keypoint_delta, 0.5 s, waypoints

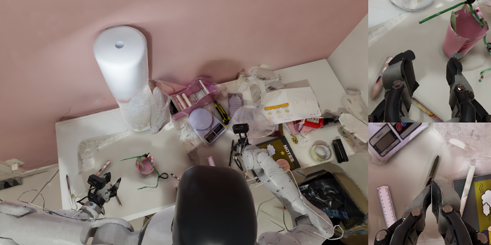R 293 1183 378, -10 84 54, 99 3 14, 0. L -298 1164 204, 39 36 85, 92 -6 -39, 41. Camera 1303, 2 92 38, 100 -2 0

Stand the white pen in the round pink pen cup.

R566537549489532433562531424 L402499551499589424500584447
